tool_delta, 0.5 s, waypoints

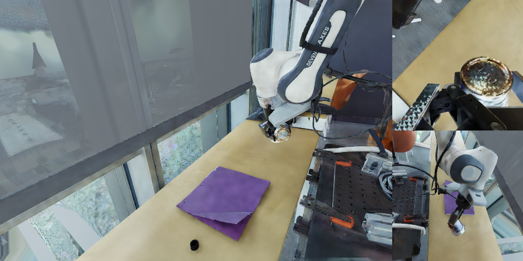R 308 355 689, 33 92 23, -91 37 -17, 64. Camera 517, -4 40 91, 100 9 0

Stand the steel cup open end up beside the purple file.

R483598547483463543460
